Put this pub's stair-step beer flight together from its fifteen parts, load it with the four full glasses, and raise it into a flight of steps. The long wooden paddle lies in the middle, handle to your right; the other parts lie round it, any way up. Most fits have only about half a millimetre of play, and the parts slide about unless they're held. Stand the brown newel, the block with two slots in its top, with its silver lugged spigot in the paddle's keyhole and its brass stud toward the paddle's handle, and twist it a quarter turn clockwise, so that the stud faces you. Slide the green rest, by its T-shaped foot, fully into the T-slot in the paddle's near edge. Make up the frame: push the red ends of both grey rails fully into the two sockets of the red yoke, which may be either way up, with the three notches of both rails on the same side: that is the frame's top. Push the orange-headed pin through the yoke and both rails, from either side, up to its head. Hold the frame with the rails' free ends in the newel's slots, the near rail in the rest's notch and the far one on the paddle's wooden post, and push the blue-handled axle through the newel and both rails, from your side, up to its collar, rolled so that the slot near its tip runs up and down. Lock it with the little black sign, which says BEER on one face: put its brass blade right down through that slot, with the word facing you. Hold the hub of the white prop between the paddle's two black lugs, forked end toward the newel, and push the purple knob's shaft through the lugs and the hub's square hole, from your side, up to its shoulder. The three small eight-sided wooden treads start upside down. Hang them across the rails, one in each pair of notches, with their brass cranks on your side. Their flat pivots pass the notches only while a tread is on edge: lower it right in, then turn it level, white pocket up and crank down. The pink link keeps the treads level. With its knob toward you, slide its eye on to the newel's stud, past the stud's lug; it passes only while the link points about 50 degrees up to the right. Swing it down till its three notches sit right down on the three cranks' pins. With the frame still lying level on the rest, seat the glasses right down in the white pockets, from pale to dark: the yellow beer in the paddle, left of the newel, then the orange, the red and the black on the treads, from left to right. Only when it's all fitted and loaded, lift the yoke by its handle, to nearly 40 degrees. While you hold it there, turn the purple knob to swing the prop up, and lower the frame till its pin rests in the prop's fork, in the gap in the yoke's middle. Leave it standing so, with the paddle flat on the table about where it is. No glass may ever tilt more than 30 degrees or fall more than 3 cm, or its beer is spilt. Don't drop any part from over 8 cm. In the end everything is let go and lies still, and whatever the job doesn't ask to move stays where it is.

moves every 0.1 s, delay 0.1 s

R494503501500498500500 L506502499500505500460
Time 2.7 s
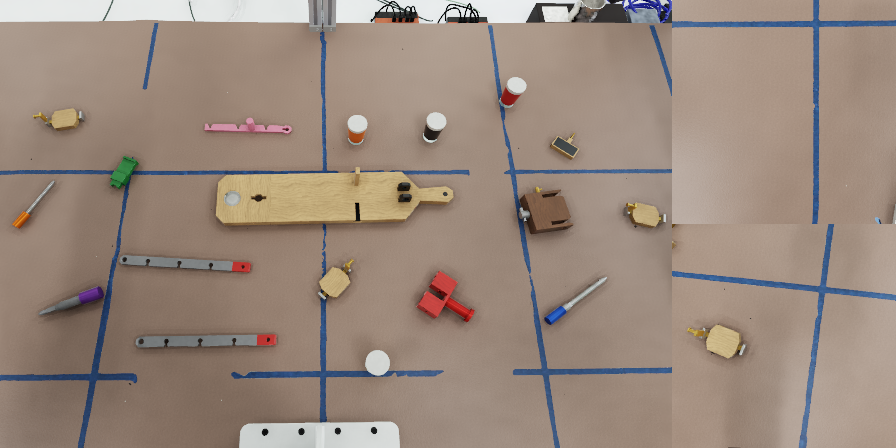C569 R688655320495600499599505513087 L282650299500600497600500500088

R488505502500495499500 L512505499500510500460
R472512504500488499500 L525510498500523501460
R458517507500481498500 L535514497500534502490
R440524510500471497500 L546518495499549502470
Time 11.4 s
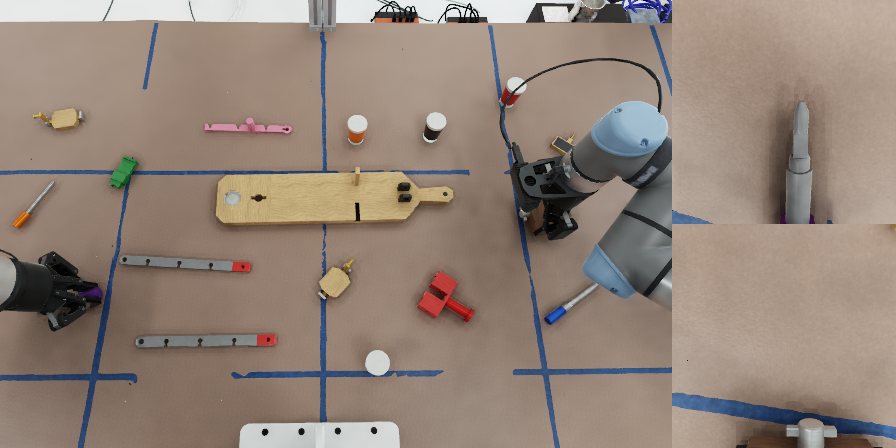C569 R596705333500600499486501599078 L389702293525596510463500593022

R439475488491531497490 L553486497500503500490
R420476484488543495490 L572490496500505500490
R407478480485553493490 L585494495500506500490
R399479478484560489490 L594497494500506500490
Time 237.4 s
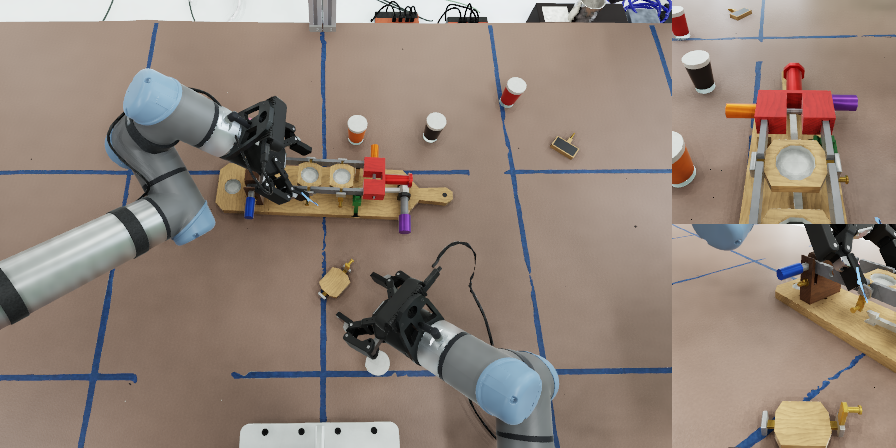C569 R505694292440560552566501575087 L487687346567574498497500400088

L499500499500500510500
L500501498500500506500
L500501498
L500501498
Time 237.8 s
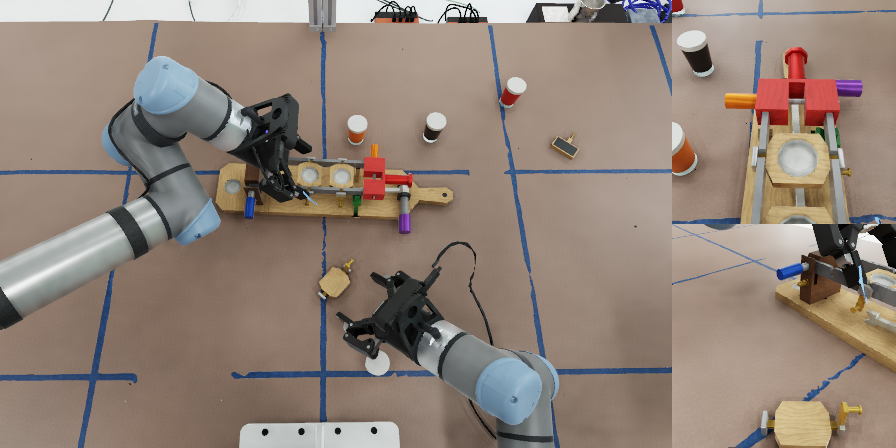C569 R505694292440560552566501575087 L487687346559581498497500400088

hold
hold
hold
hold
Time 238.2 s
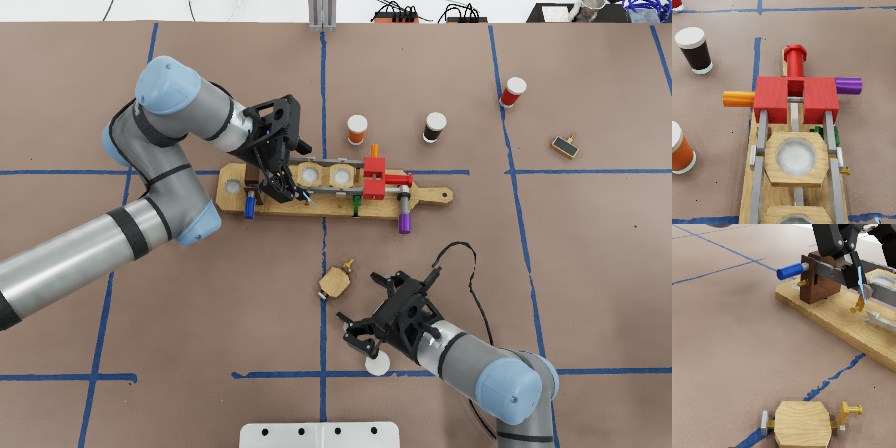C569 R505694292440560552566501575087 L487687346558581498497500400088

hold
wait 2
L500499500500500500460
L500500500500500500460
L500500500500500500460
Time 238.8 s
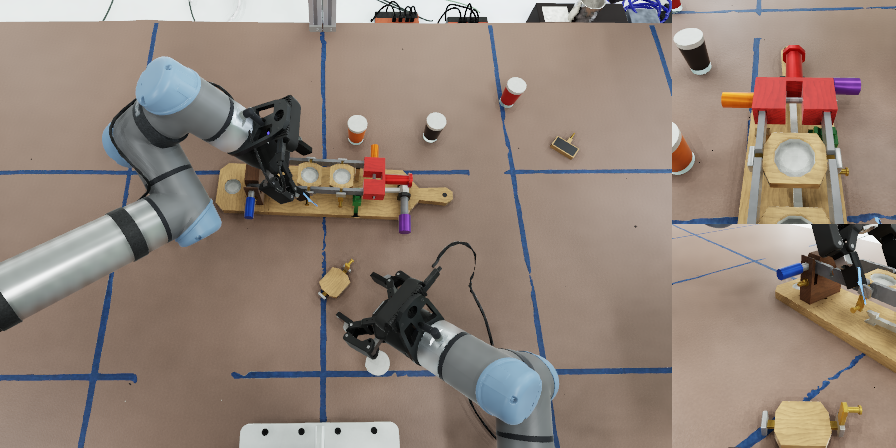C569 R505694292440560552566501575087 L487687346558581498497500400088

hold
L500500500500500500460
L500500500500500500460
L500500500500500500460
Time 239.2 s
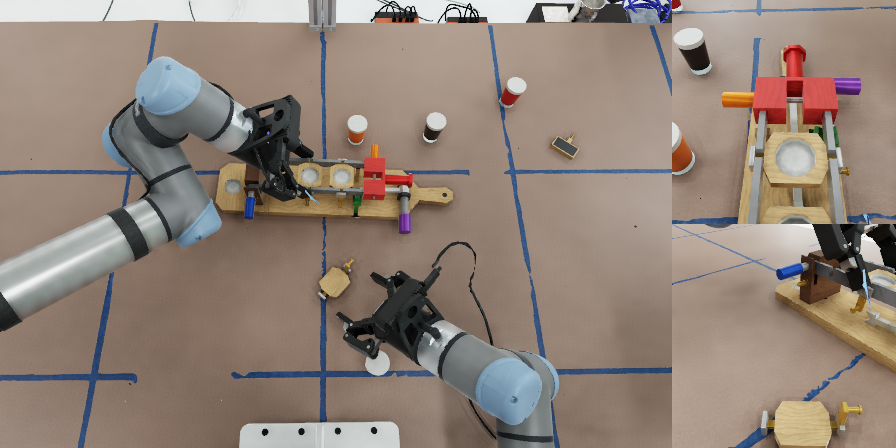C569 R505694292440560552566501575087 L487687346558581498497500400075

L500500500500500500460
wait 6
L500500500500500496490
L500500500500500493490
L500500500499500490490
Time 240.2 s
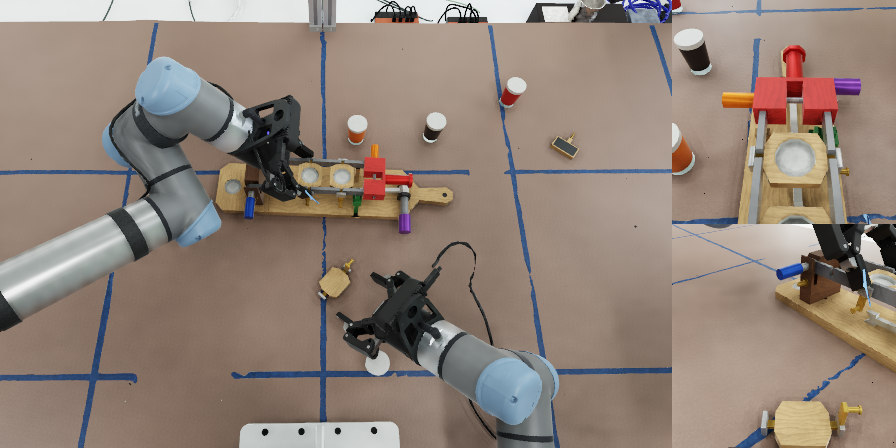C569 R505694292440560552566501575087 L487687346559581499497500400075

L500499501499500488490
L500499501499500490490
L500499501499500493490
L500500501500500496490
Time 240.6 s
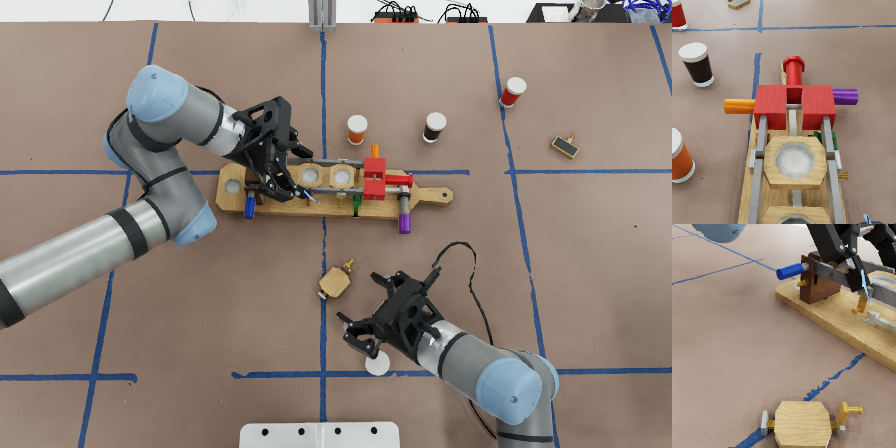C569 R505694292440560552566501575087 L487687346566575498497500400075

hold
hold
hold
hold
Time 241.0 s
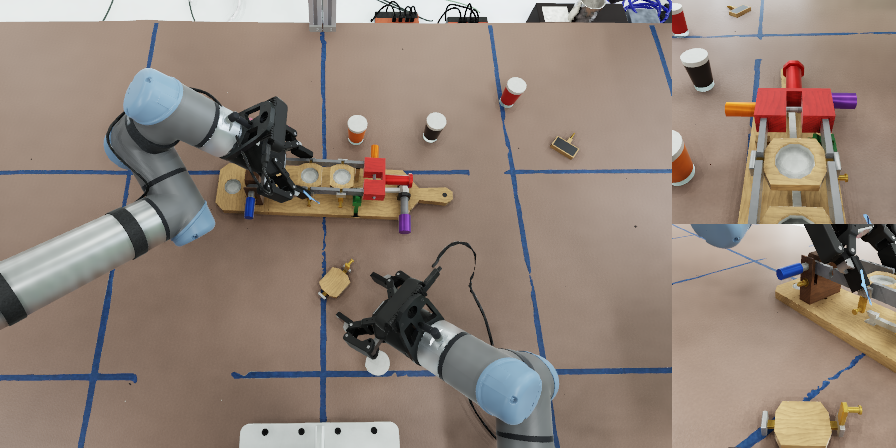C569 R505694292440560552566501575087 L487687346568574498497500400075

hold
R495505504
R491509508
R483517514
R477523519501501500500
R476524521
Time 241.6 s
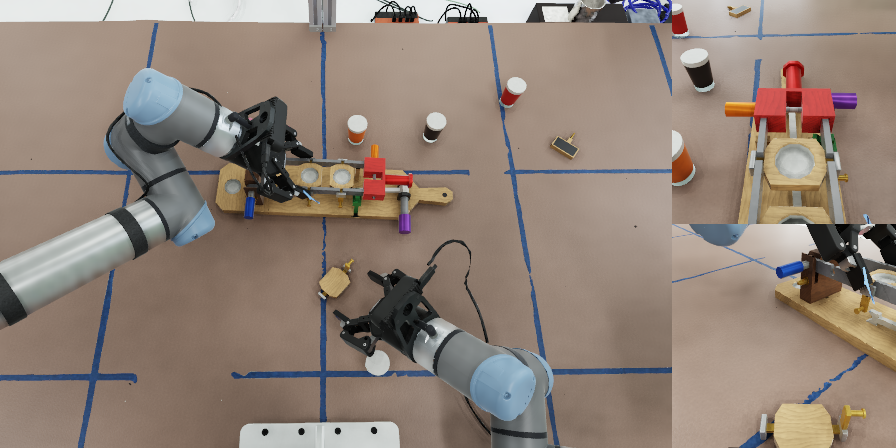C569 R503697294440560552566501575087 L487687346568574498497500400075

R477524521
R482519517
R486514512
R491509508
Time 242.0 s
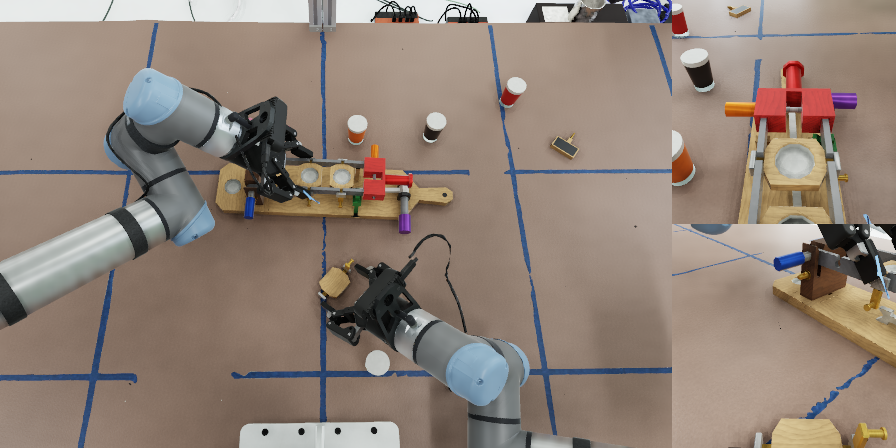C569 R498702298440560553566500575087 L487687346568574498497500400075

R495505504
R497502502
R499501501
hold
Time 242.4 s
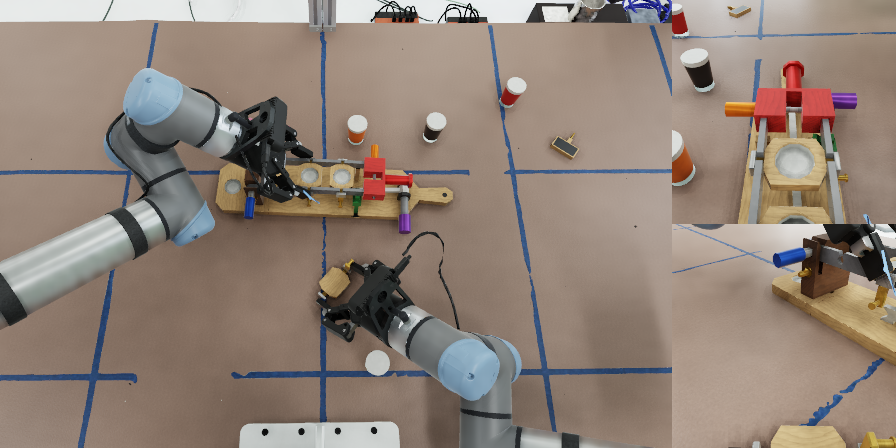C569 R497703299440560553566500575087 L487687346568574498497500400075

hold
hold
R500500500500500500460 L500500501500500500514
R500500500500500500460 L500500501500500500513
R500500500500500500460 L500500501500500500513
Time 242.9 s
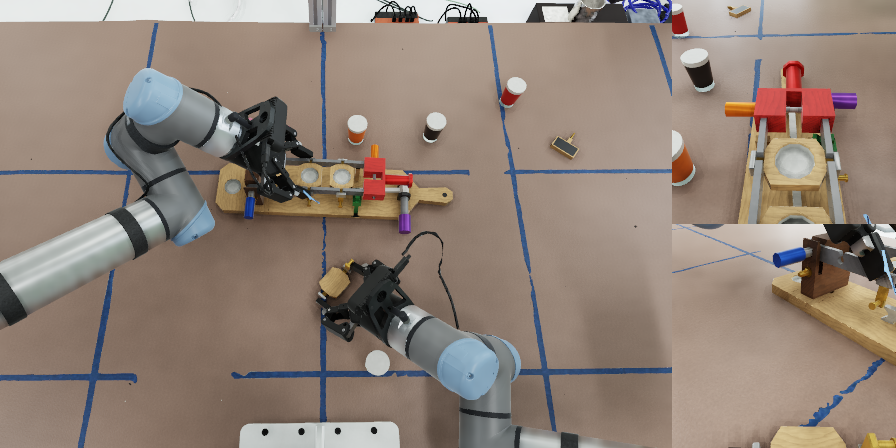C569 R496704299440560553566500575087 L487687346568574498497500400075

L500500501500500500513
R500500500500500500460 L500500501500500500513
R500500500500500500460
R500500500500500500460
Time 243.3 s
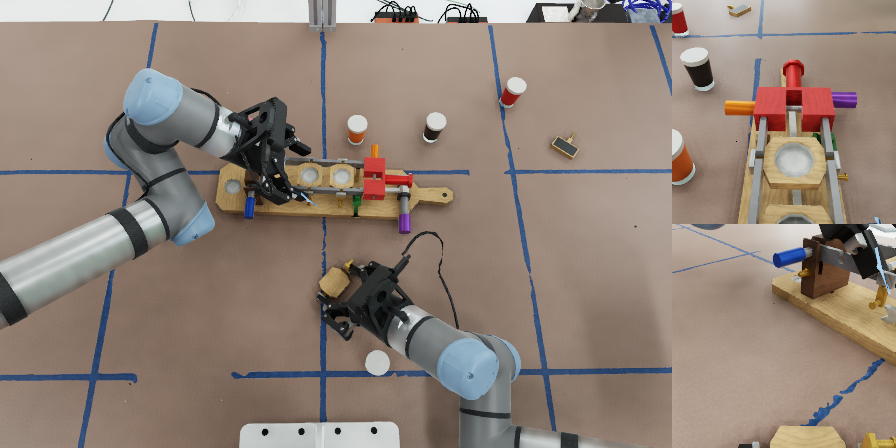C569 R496704299440560553566500575075 L487687346568574498497500400087

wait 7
R500496500
R500492500
R499478502497501502490 L500497499
R499466504495503503490 L500495499
R496450509488508507490 L500488499
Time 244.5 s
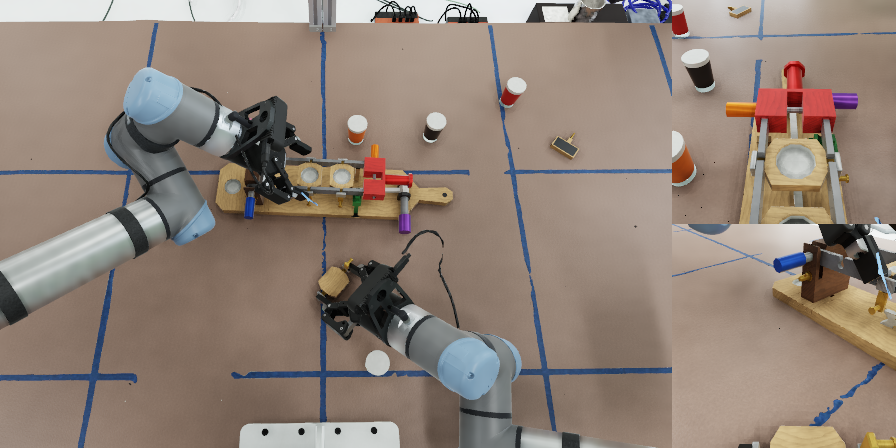C569 R496701300440560553566501575075 L487686346568573498497500400087

R493437514481513511490 L499483499
R489433522470520517490 L496477502500498501500
R486432528461527521490 L494474504500496501500
R483443535453533525490 L483475513500489501500
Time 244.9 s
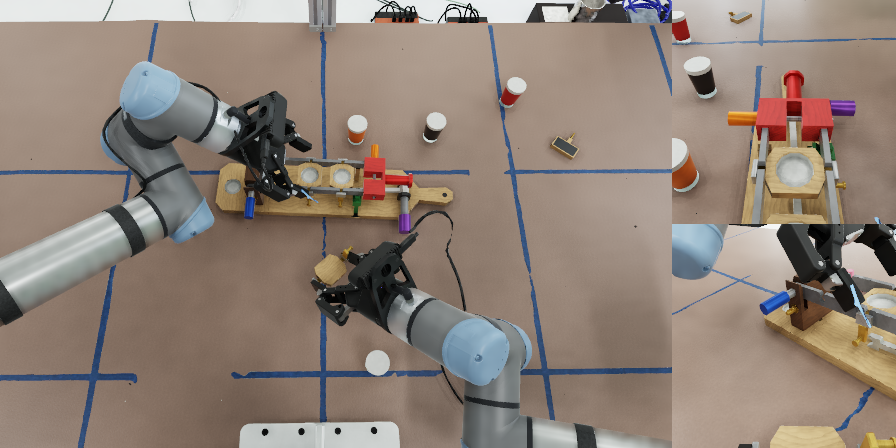C569 R494688303440562550573517567075 L487683346568574498497500400087

R479453540447538527490 L473478521500482501500
R476467544444542527490 L455483535500473500500
R475477548442544526490 L440487547500465500500
R473487550441546523490 L427492557501460498500
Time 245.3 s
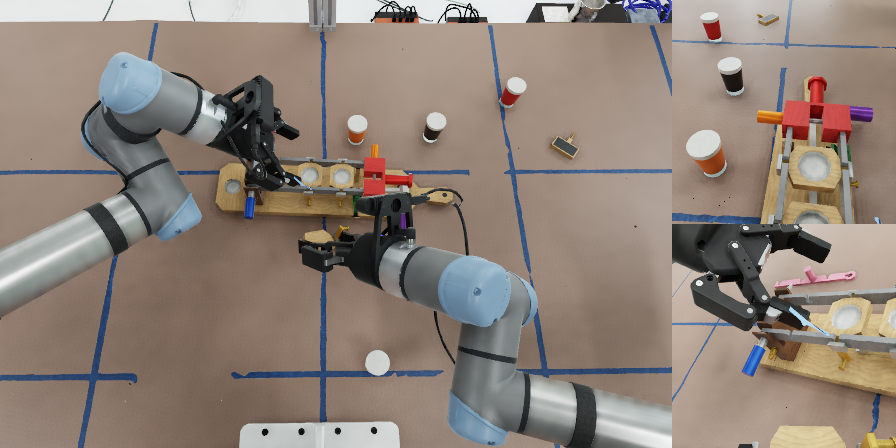C569 R489676312439568540579554528075 L482677351567574507510500401087

R473493552440547521490 L419495563502457497500
R473497552440549519490 L419506563502457495500
R473498552440550517490 L421515561503457494500
R474500550440550514490 L434528550503463494500
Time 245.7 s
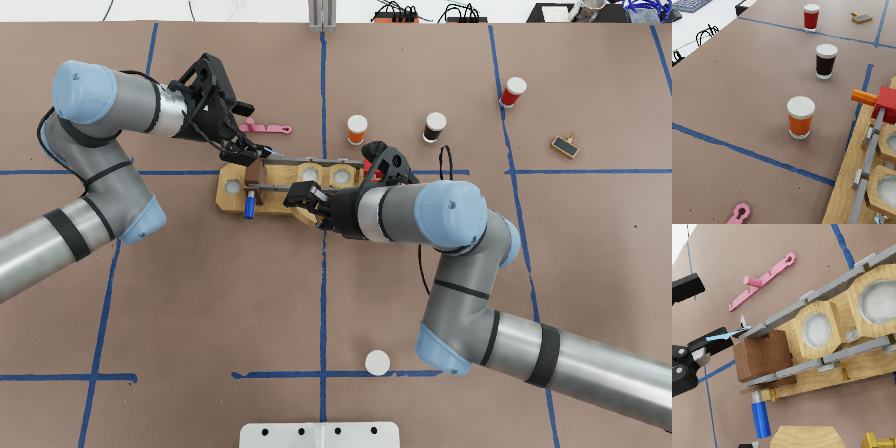C569 R482674324439574528566567467075 L464676365562573530543501410087

R475501549440551512490 L446539541503469494500
R476502546441550510490 L463541527502478496500
R476502544443549508490 L478541515501486497500
R479504539450543506490 L487531507500492498500
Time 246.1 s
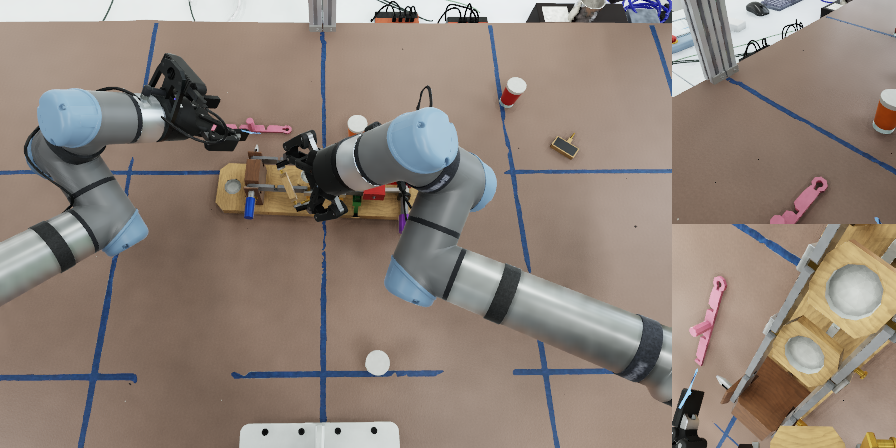C569 R475675337440579513530537412075 L449685376554569549567500426087

R482506533457537504490 L495520503500496499500
R487507525469527503490 L498512500
R491508517479519502490 L500506499
R494506510487511501490 L501504499
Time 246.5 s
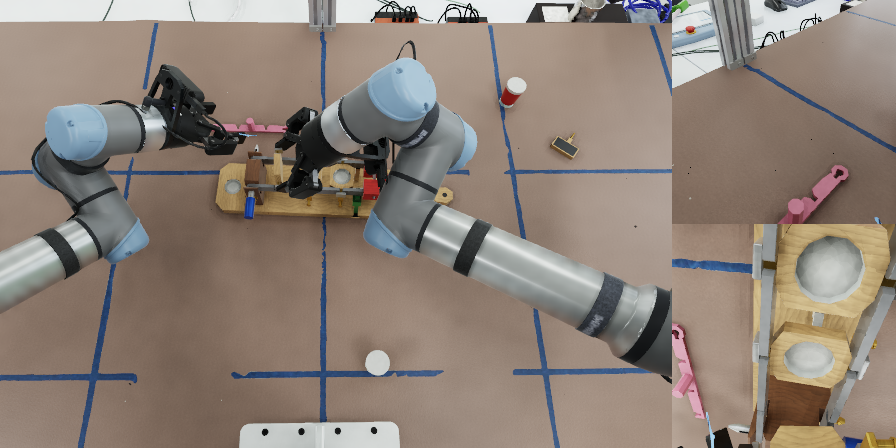C569 R472676344440580504504508400075 L447689377552568551570500428087

R497504506493506500490 L501502499
R498502503496503500490 L501502499
R499501502
hold
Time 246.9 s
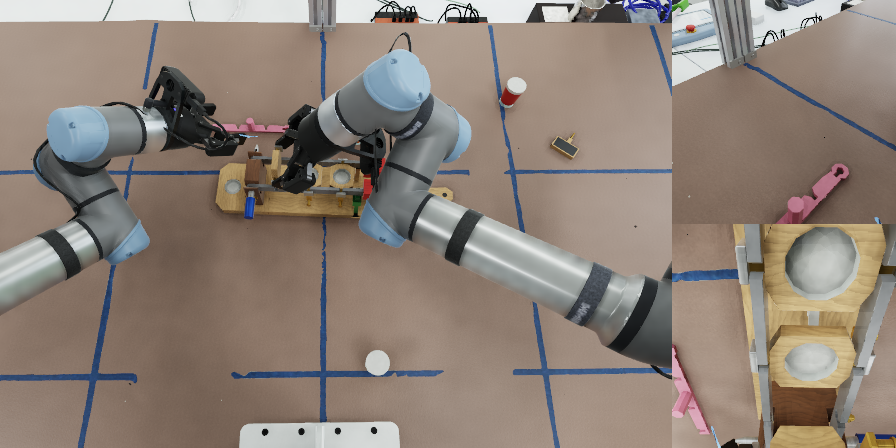C569 R471678346440580502497500400075 L447690377552568551570500429087

hold
hold
hold
hold
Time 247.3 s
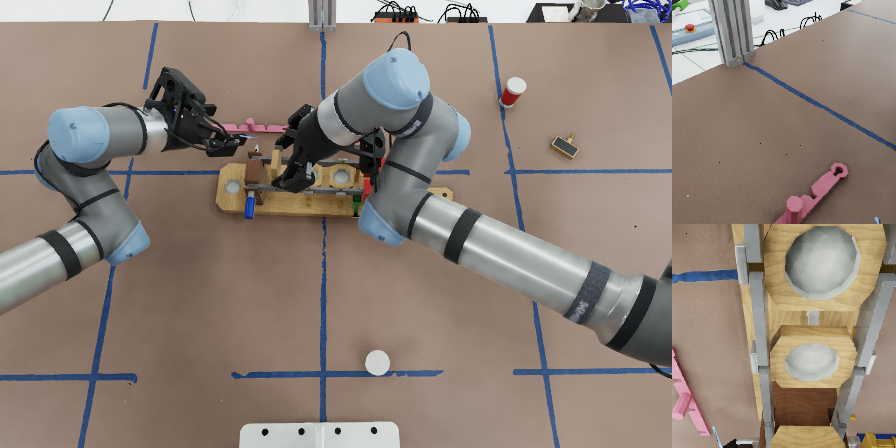C569 R471678346440580502496499400075 L447690377552568551570500429087

hold
R500501500
R500502499
R500502499
R500503499
R500505499
R500508499
R499510499
R499511498
R499512498
R499512498
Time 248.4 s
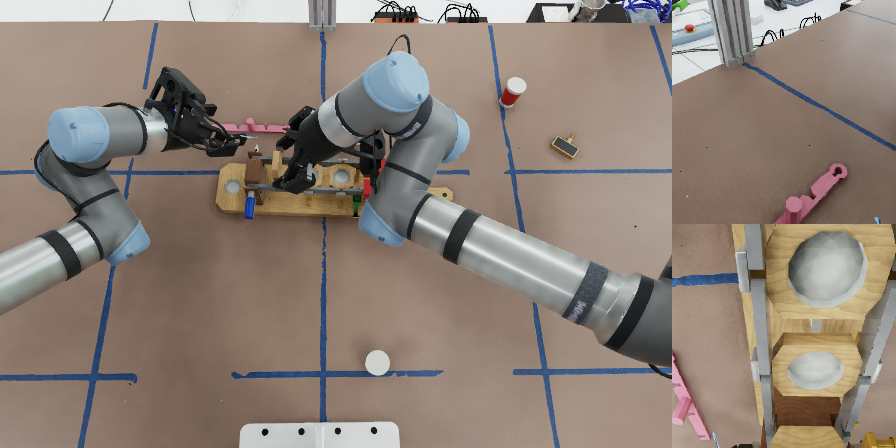C569 R471680346440580502496500400075 L448690377552568551570500428087

R499511498
R499510498
R499509498
R499509499
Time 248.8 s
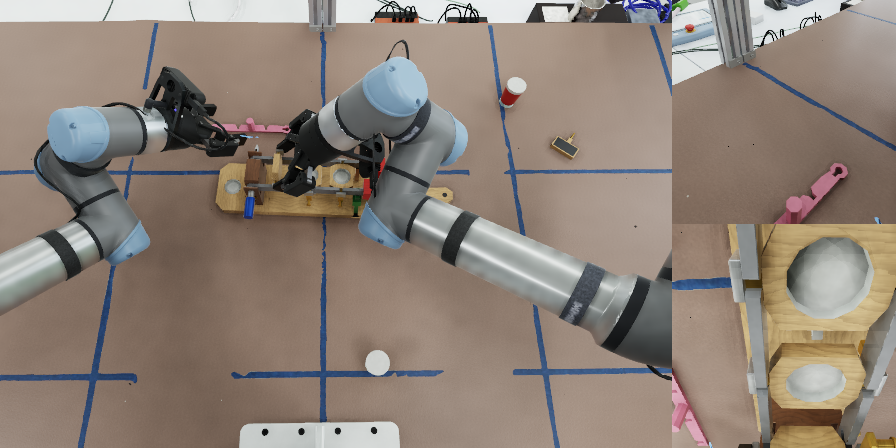C569 R471682346440580502497500400075 L447690377552568551570500429087

R499508499
R499508499
R499507499
R499507499
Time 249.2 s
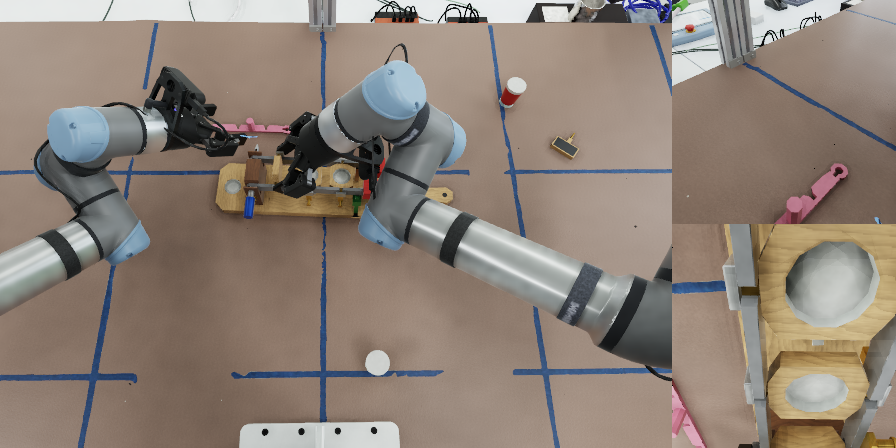C569 R471684346440580502497500400075 L447690377552568551570500429087

R500507499
R500507499
R500506499
R500506499
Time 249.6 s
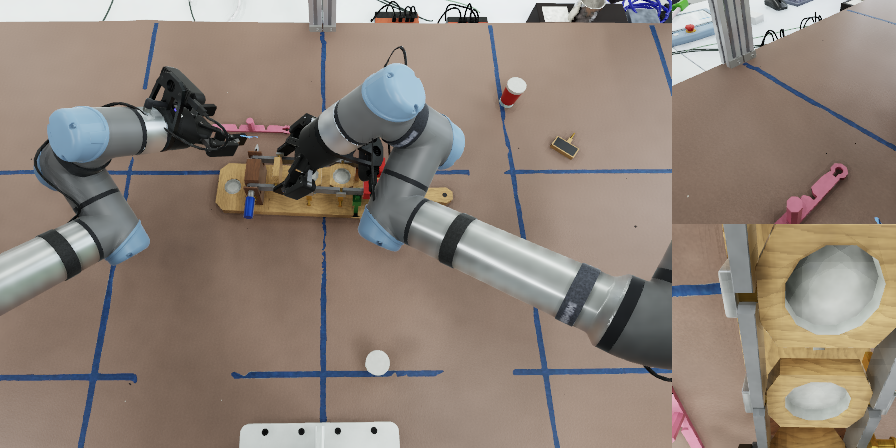C569 R471685346440580502497500400075 L447690377552568551570500429087

R500505499
R500505499
R500504499
R499503499
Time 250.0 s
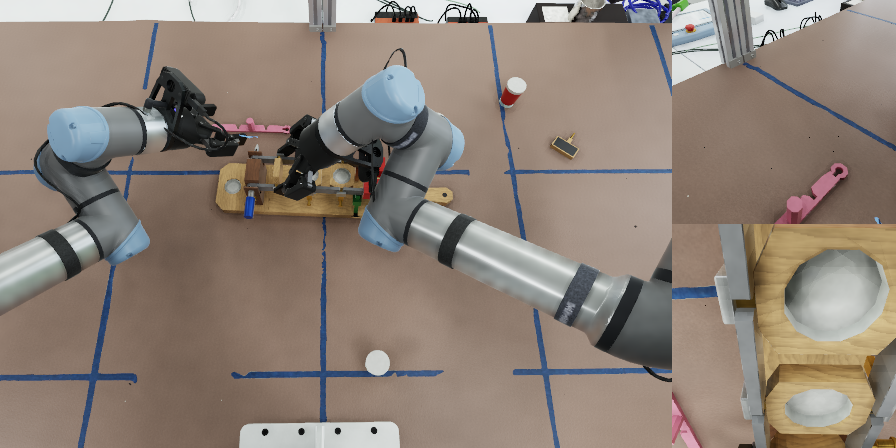C569 R471686346440580502497500400075 L447690377552568551570500429087

R499502499501500501490
R499502499501500503490
R499501499501500505490
R500501499500500506490
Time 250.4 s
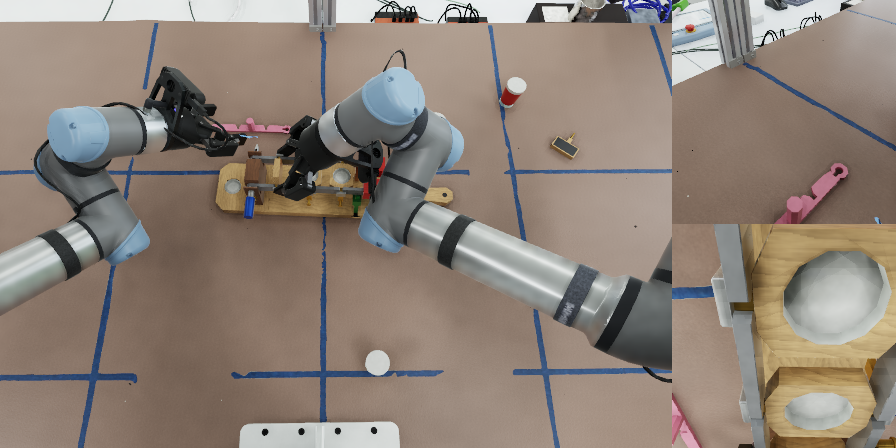C569 R470686346439579502497500400075 L447690377552568551570500429087

R500501499500500507490
R500501499500500507490
R500501499500500505490
R500500499500500503490
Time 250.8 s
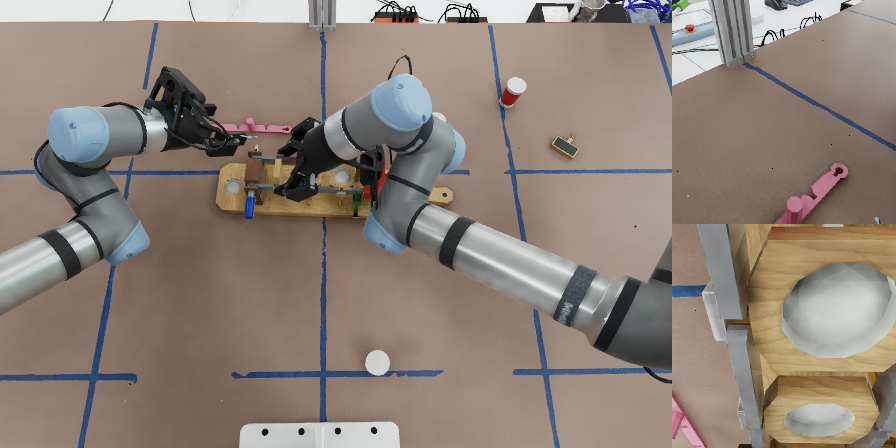C569 R470687346435576503496500400075 L447690377552568551570500429087

hold
hold
hold
hold
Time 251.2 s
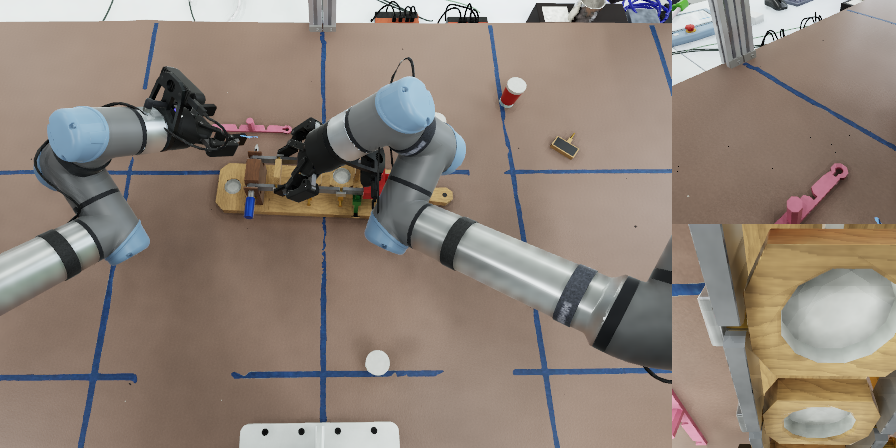C569 R470686346433574503496500400075 L447690377552568551570500429087

hold
R500501499500500500514
R500501499500500500512
R501501499500500500513
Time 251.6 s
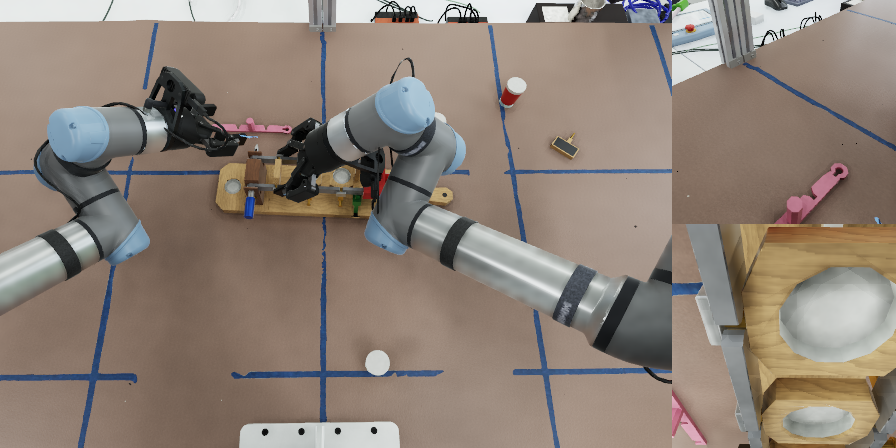C569 R470686346433574503496500400075 L447690377552568551570500429087

R501501500500500500512
R501500500500500500509
hold
hold
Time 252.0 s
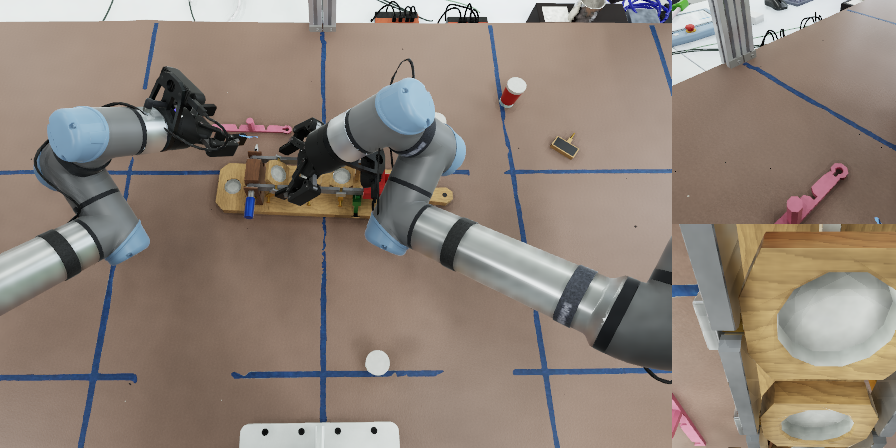C569 R470687346433574502496500400087 L447690377552568551570500429087

hold
hold
hold
hold
